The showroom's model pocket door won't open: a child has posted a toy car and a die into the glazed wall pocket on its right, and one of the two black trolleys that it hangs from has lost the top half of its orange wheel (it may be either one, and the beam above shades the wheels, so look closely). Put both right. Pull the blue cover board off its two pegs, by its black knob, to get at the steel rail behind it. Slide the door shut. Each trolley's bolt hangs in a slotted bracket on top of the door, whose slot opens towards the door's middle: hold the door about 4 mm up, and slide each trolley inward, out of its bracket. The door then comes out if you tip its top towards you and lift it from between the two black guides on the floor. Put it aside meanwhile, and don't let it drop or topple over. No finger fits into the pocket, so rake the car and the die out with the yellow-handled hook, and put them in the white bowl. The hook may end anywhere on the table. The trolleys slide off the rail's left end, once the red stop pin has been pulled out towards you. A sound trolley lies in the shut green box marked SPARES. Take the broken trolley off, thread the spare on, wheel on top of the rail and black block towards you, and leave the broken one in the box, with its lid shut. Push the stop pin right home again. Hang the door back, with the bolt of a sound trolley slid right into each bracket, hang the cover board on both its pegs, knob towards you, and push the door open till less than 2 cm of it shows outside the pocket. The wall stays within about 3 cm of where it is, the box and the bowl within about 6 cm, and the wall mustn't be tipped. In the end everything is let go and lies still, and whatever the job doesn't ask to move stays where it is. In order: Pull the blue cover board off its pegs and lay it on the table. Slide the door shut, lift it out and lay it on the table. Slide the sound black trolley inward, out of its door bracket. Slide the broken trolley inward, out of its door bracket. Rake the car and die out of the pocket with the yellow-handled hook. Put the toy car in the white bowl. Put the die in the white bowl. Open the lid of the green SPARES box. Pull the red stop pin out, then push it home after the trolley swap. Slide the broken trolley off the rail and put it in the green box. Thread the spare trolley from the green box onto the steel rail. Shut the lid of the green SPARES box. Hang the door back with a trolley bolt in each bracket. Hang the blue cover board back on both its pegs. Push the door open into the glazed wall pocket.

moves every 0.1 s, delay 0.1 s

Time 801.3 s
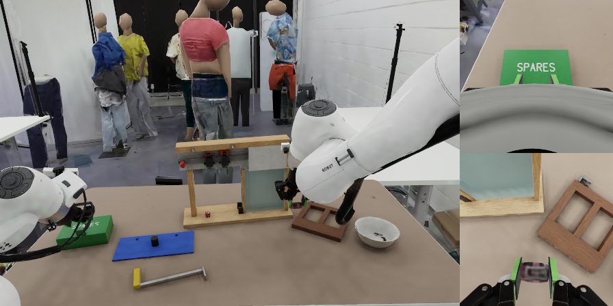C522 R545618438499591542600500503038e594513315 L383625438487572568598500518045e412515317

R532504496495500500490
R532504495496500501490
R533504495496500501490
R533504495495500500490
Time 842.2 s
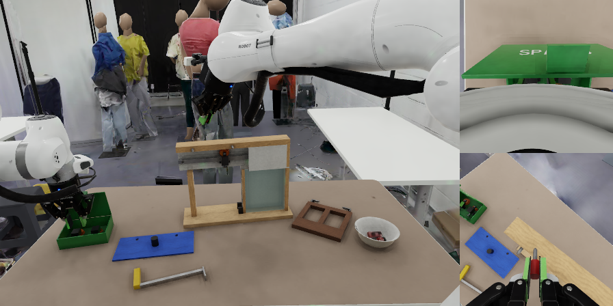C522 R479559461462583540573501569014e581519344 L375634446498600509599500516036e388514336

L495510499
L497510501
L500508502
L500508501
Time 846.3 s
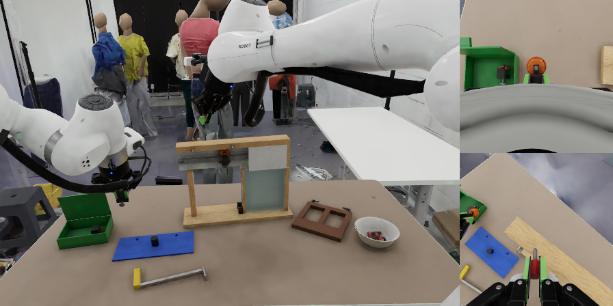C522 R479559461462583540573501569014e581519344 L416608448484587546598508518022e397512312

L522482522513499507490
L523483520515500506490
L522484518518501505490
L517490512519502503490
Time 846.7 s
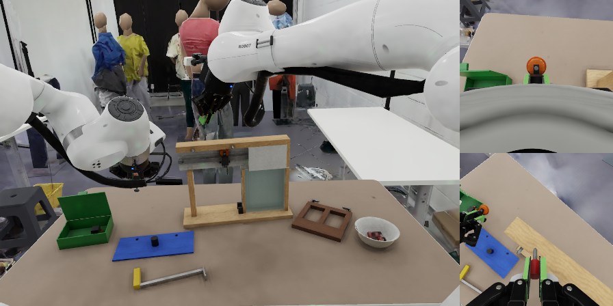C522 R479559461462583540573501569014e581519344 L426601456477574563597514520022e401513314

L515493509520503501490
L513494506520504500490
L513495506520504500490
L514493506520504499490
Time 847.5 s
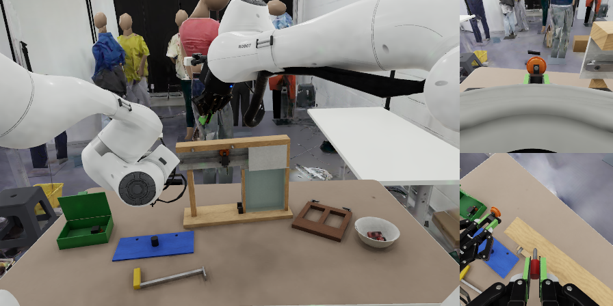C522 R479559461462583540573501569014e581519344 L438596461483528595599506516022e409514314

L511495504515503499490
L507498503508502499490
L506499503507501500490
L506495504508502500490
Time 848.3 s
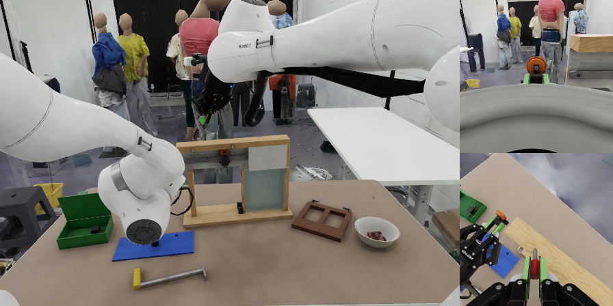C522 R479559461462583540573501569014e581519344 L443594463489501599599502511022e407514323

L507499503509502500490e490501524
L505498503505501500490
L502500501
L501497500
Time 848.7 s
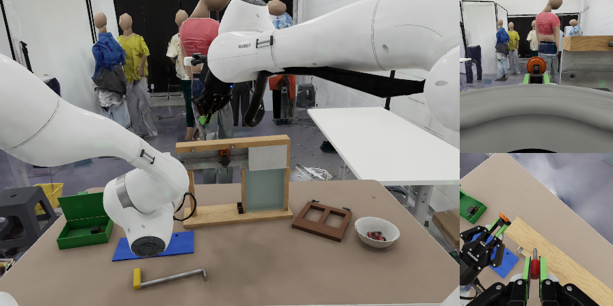C522 R479559461462583540573501569014e581519344 L445594464490492599600501510022e404514330

L502498500
hold
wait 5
L506499500501500500490
L511498501502500500490
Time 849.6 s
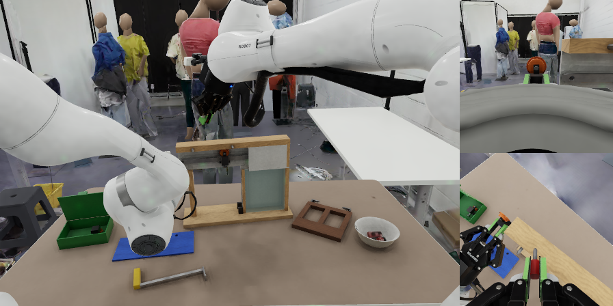C522 R479559461462583540573501569014e581519344 L446593464490492599600500510022e404514330

L513499501
L511500502
L511499501
L511499500
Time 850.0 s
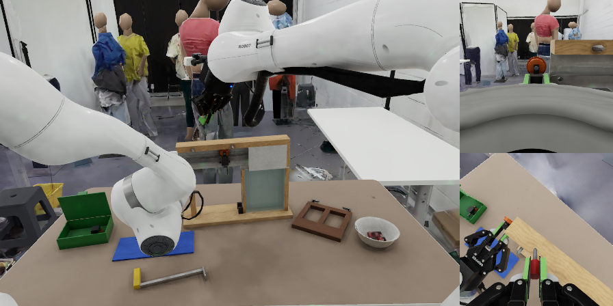C522 R479559461462583540573501569014e581519344 L451593464491490599600500509022e403515334

L510500501
L510500501
L511500501
L511500500
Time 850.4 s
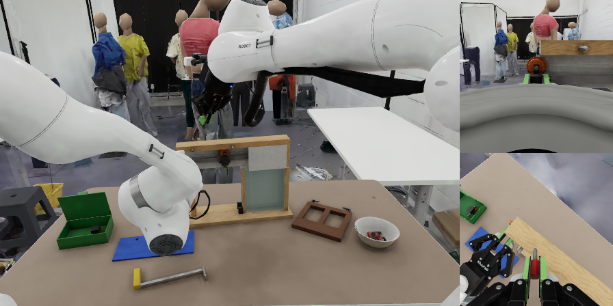C522 R479559461462583540573501569014e581519344 L455593465491490599600500510022e402515337

L512500501
L512500501
L518500502
L523500502
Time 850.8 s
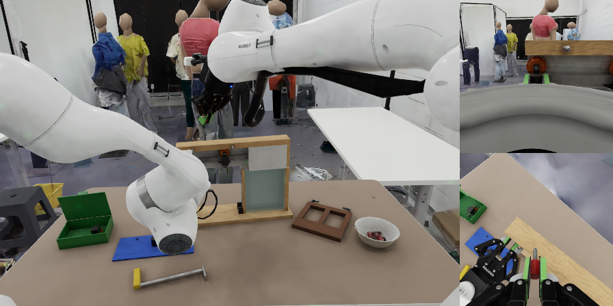C522 R479559461462583540573501569014e581519344 L460593465491490599600500509022e402517342

L525500502
L523500502
L519500502
L517500502
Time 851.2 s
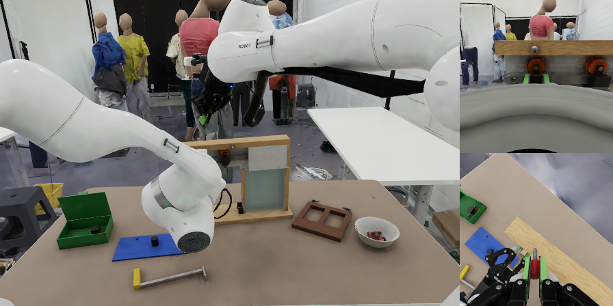C522 R479559461462583540573501569014e581519344 L470593466490490599600500510022e401519350

L513500501
L511500501
L509500501
L508500501
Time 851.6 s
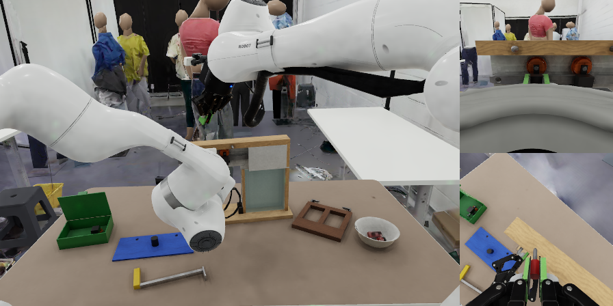C522 R479559461462583540573501569014e581519344 L474593467490490599600500510022e402522354

L505500501
L505500501
L506500501
L507500501
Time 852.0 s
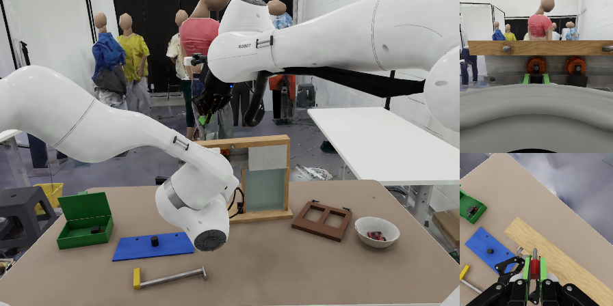C522 R479559461462583540573501569014e581519344 L477593467490490599600500510022e402523356

L507500501
L504500501
L502500501
hold
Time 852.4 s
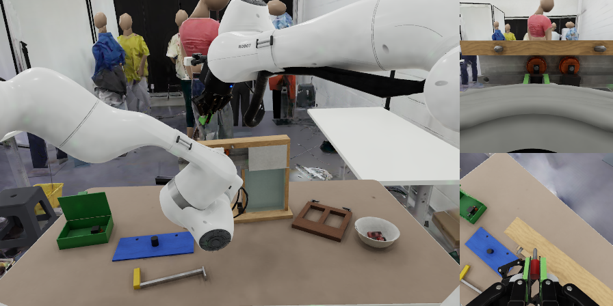C522 R479559461462583540573501569014e581519344 L479593467490490599600500510022e403524358

hold
R501499500 L501500500501500500521
L500500500501500500521
L500500500501500500521
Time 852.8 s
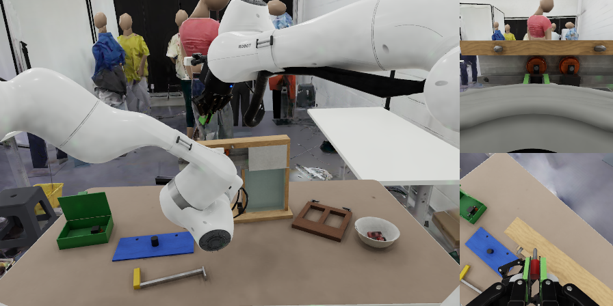C522 R479559461462583540573501569014e581519344 L479593467490490599600501510026e403524358

R500500500 L500499500500500500512
L501500487
L502502475
L500503465499499499500
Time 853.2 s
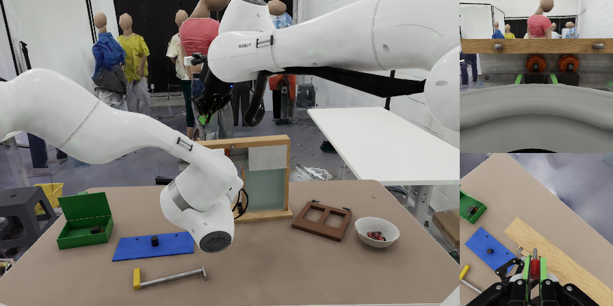C522 R479559461462583540573501568014e581519344 L480593465490490599600501510042e403523357

L496504465498498499500
L484504477491496498500
L475504488486495496500
L470501496483494495500
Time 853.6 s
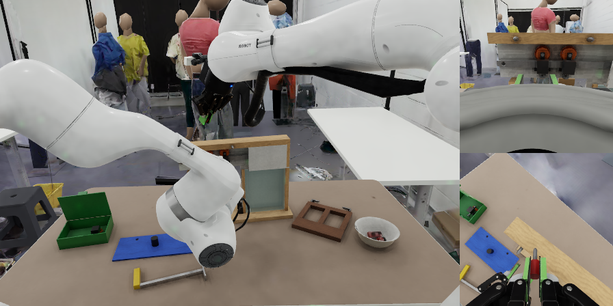C522 R479559461462583540573501568014e581519344 L476595453486499599599499514042e405519345

L470503494483494496500
L470506492483494496500
L469505493483494496500
L469506494482493496500
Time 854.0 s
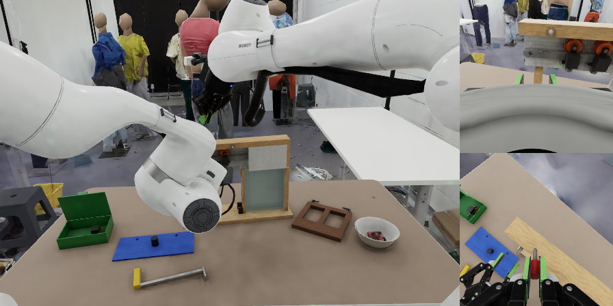C522 R479559461462583540573501569014e581519344 L464597451479525595597496523042e409514321

L469506494482493495500e495500480
L470506494482493495500
L470506493482494496500
L470505492482494496500
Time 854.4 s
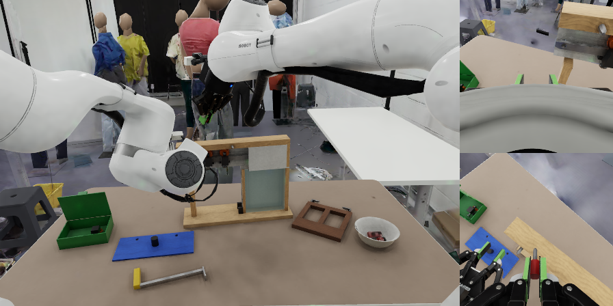C522 R479559461462583540573501569014e581519344 L451599449473550582594496533042e408514311

L470505491482494496500
R498502496502504501490 L469505493482496496500
R497504492503509501490 L469504495481497496500
R496507487506514502490 L466501498481500495500
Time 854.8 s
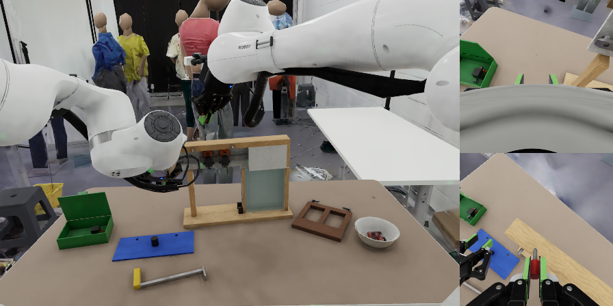C522 R479559461462583540574501567014e581519344 L440601447471568567591499540042e404513309

R496507485507517503490 L467500499481503495500
R496509485507518503490 L467499501482504494500
R495509484507518503490 L468500500482504494500
R495509486508518503490 L469499501482505494500
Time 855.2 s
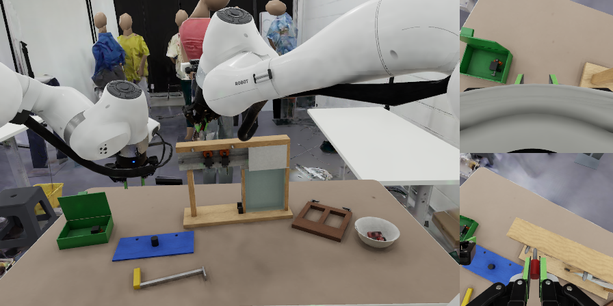C522 R476562454471577556589500546014e581517336 L424600447479587545593503538042e397512311

R495511486509517503490 L468498502481505494500
R491518491512514504490 L469498502481505494500
R489524495515512504490 L469498503482505494500
R487530498516509504490 L469499502482505494500
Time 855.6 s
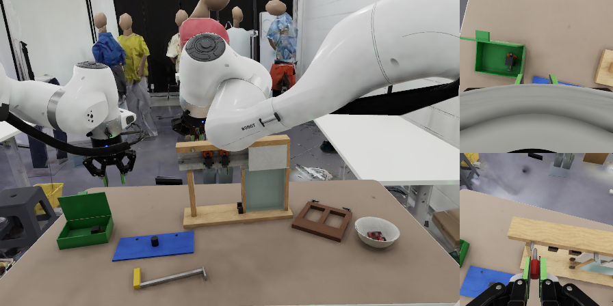C522 R473568449482567572597500524014e579516333 L410599448489597522595504530042e394512319

R485531500516507503490 L468498502482505494500
R486528501517507503490 L469497503481504495500
R486528500517507503490 L469497503482504495500
R487525501515504502490 L470498504481504494500
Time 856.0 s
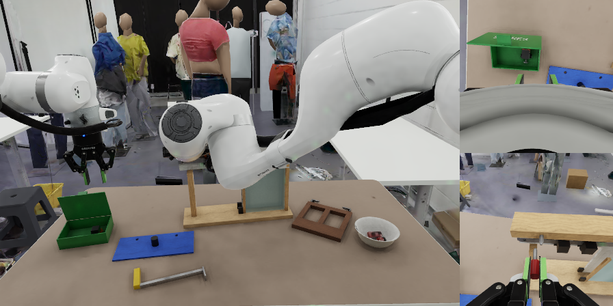C522 R468581449489548587599500513014e575519339 L396599449498600496597503523042e391514333

R488521504512503502490 L470498505482504494500
R491514508509501502490 L476503509482503495500
R491512507508500501490 L483507511482502495500
R493508507506500501490 L491510512484501496500
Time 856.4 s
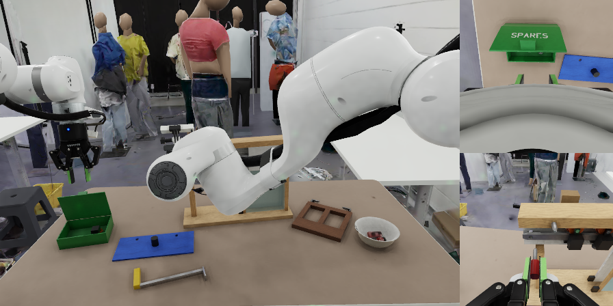C522 R463590450491533594600500509014e569523346 L384599451505596471598500518042e388520352

R495507506505500501490 L493509512487501498500
R496503503 L498503506494501499500
R498502503 L498501503495500499500
R498501505501500500490 L496502502494500499500
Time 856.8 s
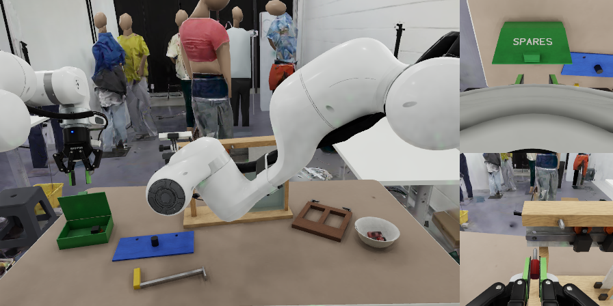C522 R462592453491528596600501509014e567525349 L381603455507590457598500517042e386530368

R498501504 L497505503494500499500
R498501504 L499506505496500499500
R499499504 L500502502496500499500
R499500504 L499500501496500499500
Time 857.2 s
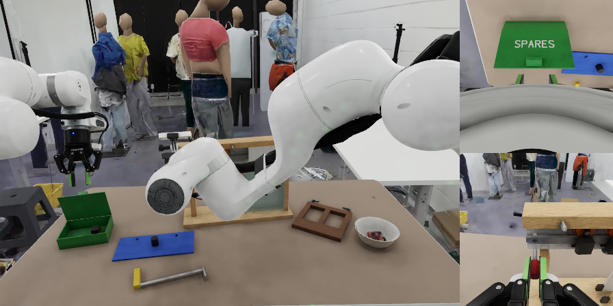C522 R461592455491527596600501509014e566526350 L380605457508587452598500517042e385535374

R498502504 L498505503496500499500
R498501505 L498504503496500499500
R499500504 L498502503495500499500
L498504504494500499500
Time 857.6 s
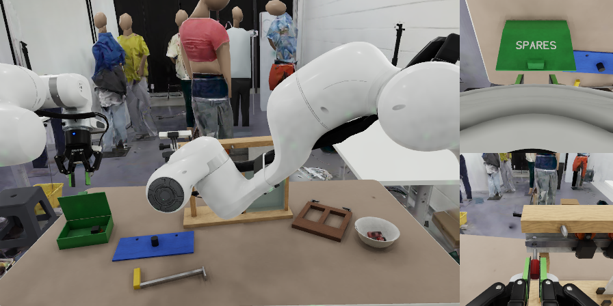C522 R461592457492527596600501508014e566526351 L379606458509584447598500518042e384540379

L499503502496500499500
hold
L501498498
L501499498
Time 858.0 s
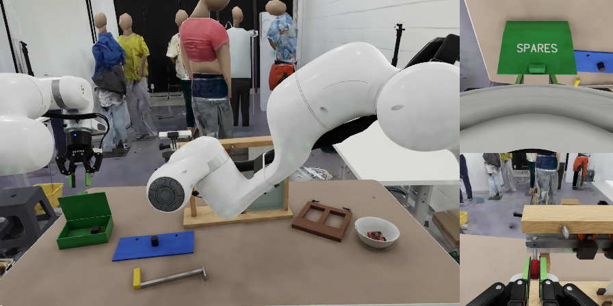C522 R461593457491527596600501509014e566527351 L379607459510582444598500518042e384546383

L501502498
hold
hold
hold
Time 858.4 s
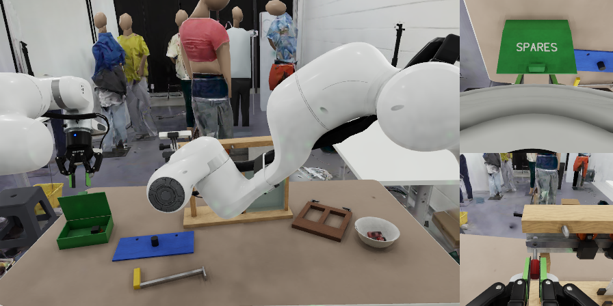C522 R461593457491527596600501509014e566527351 L379607459510582443598500518042e384545383

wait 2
R500499503 L500504501
R499499506 L500509502501501500500
R498499509 L500512502
R498501509 L499510501
R498501508 L499506500
R498500508 L499506500
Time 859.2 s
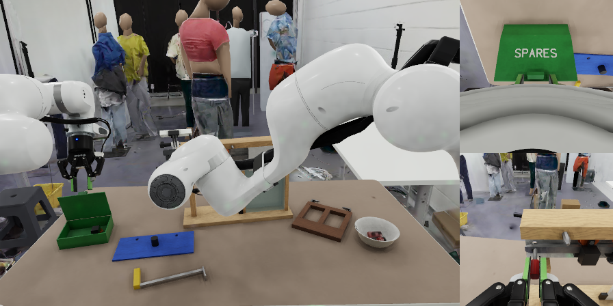C522 R461592459491527596600501509014e565527352 L379611459510582444599500517042e384545383

R499499509 L499507500
R499498510 L499507500
R499498509 L499506500
R499498508 L499506500
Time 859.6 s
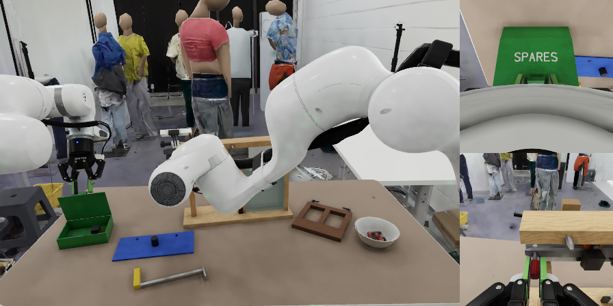C522 R460593462491527596600501509014e565528354 L379613459510582444599500517042e384545383

R499498508 L499504500
R499499508
R499499506
R500499503
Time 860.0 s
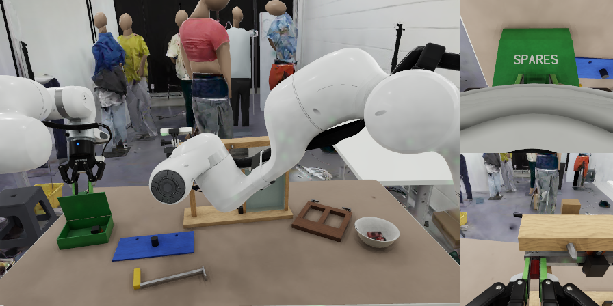C522 R460593464491527596600501509014e564529355 L379614459510582444599500517042e384545382

hold
hold
hold
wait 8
R500499501500500500524 L500499500501500500460
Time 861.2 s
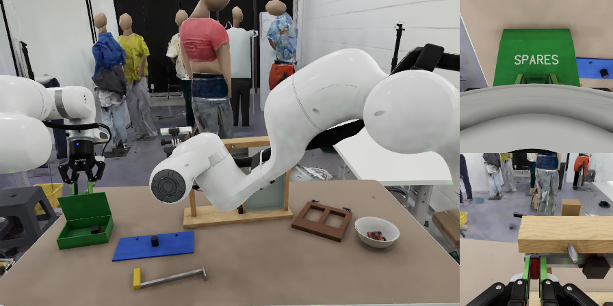C522 R460593465491527596600501509014e564530355 L379615459510582444599500517042e384544382

R500499501500500500524 L500499500501500500460
R500499500500500500523 L500500500500500500462
R499505497499499500514 L500501500500500500471
R501502485499500500505 L500501501500500500474
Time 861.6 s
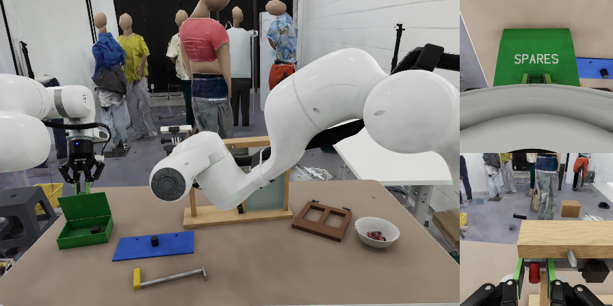C522 R460592465491527596600500509035e565529355 L379614459510583445599500517026e384544382

R502498475 L500501500500500500474
R506497465500500499500 L500501500500500500474
R509498465499499498500
R518502474495497494500 L501502497505500501490
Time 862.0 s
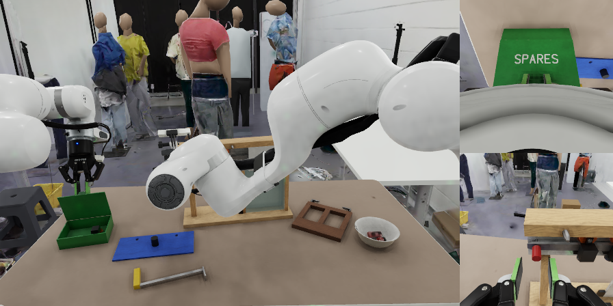C522 R461591455491527596600499510037e567525349 L379614459510583445599500517026e384543381

R524502481492495490500 L501502494509500502490
R531502487490493488500 L502503490513499502490
R532504488490492487500 L502504488514499502490
R532505489489493486500 L502505488514500502490
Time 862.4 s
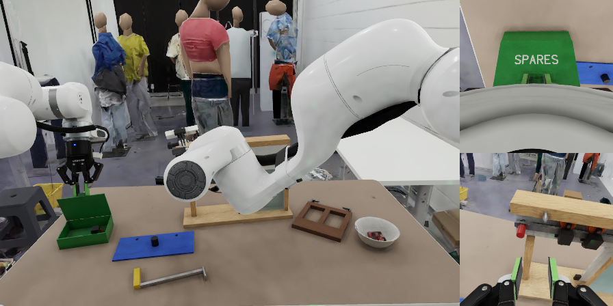C522 R471592447488539591597486519037e574519340 L379614457508590456599500517026e385532371

R531505489489493486500 L502505488514500502490
R531503489489493486500 L502506489513500502490
R533504489489492486500 L502506489513500502490
R532504489489492486500 L502507489514500502490
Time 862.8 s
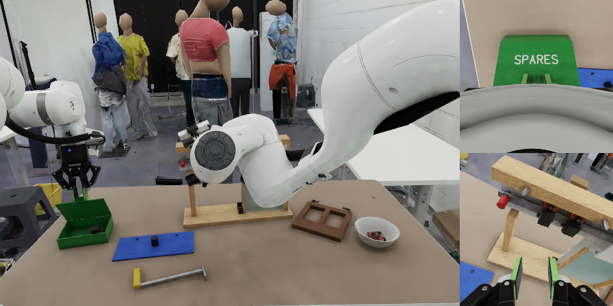C522 R484594443489555583589469533037e581516330 L380616452504597475599500517026e387521354

R531504488489493487500 L502507489514500503490
R531503488489493487500 L501508490514499502490
R531503488489492486500 L501508491513499502490
R531504490489491487500 L501508491513500502490
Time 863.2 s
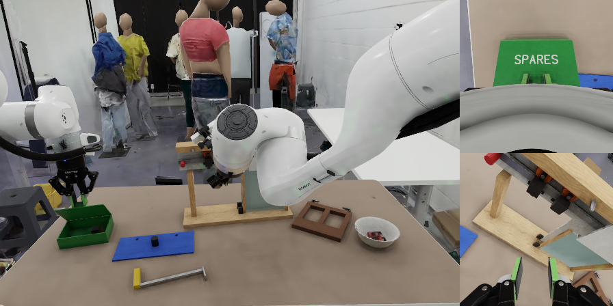C522 R498595439493568573577457548037e586514321 L381618448501600494599500517026e389515338

R531505490489491487500 L501509491514500502490
R529506496491488490500 L501509491514499502490
R527507502492486492500 L501510492514499502490
R526510508493484495500 L501509493513500503490
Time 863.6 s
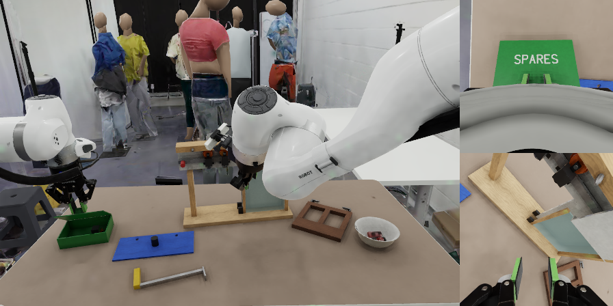C522 R511597437496579562559452565037e590513316 L381621445498599514599500517026e391512325

R524511509494483496500 L501509493513500502490
R523510509495482496500 L501509493513499502490
R524510509494482496500 L500509493514499502490
R523509510494482497500 L500509494514499502490
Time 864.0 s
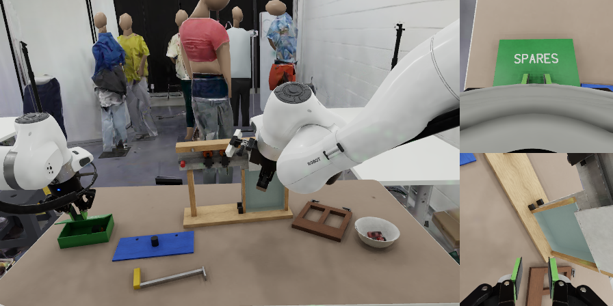C522 R522602442488584553537454581037e594513317 L382625443494594533599500516026e392512318

R522510510494482496500 L500508494513499502490
R522511510494482496500 L500508495512499502490
R522510511494483496500 L500508496512499502490
R522509512494483496500 L499507497511499502490
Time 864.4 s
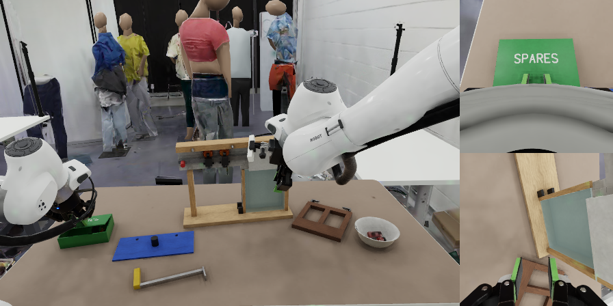C522 R532606446482589541510460591037e597513321 L382629441491586550599500517026e394512316

R522510511494483496500 L499506499510499502490
R522510511493482496500 L499504500508499501490
R523509512494482496500 L499504500508500501490
R523509512494483496500 L499504500508499501490
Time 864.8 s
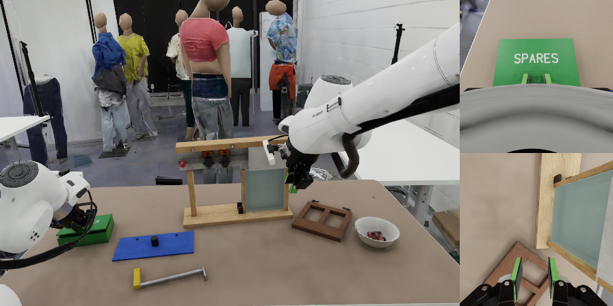C522 R541610449480593530487467593037e597514326 L383631440489579560599501517026e400512320

R522511512494483496500 L499505500509499502490
R523510512494483496500 L499502500505499501490
R523509513494483496500 L498499501
R524509512494483496500 L498497503
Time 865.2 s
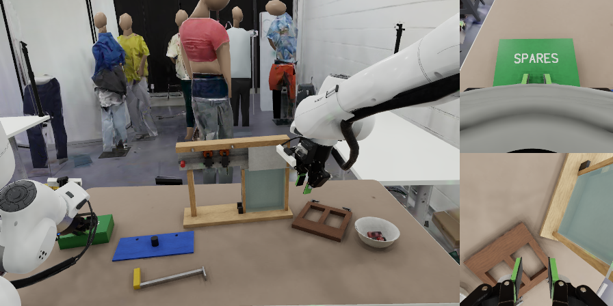C522 R553615455480597515457478588037e593515334 L383633439488572568599500517026e404514326

R524509512494483496500 L498498502
R524510512495483496500 L498498501
R524509512495483496500 L498498501
R524509513494483496500 L499498501
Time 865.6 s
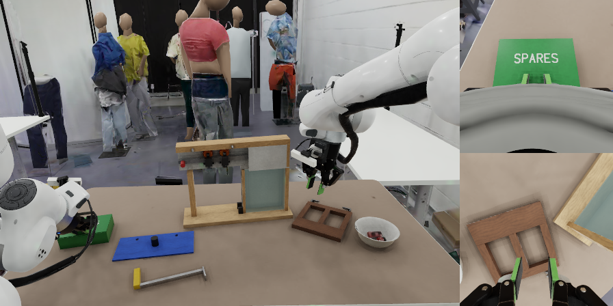C522 R564619459485599503435488575037e588518343 L383633439488573568599500517026e404513326

R524509513494483495500 L499498501
R519510511495486496500
R516511508496489497500
R509512504498493498500
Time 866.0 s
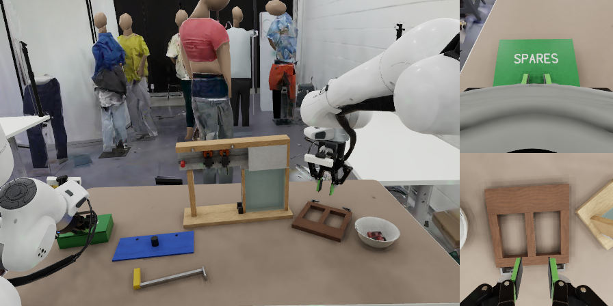C522 R573624463492599492419498558037e585522353 L382633439488573568598500518026e404513326

R505515502499497499500
R500510500
R500508501
R499508500
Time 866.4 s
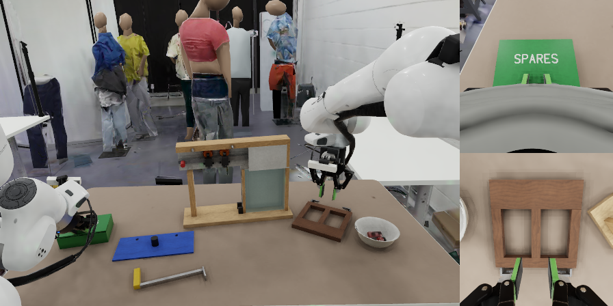C522 R575628464494599490416500555037e583524356 L382633439488573568598500518026e404513326

R499507500
R499507501
R499505501
R499505500
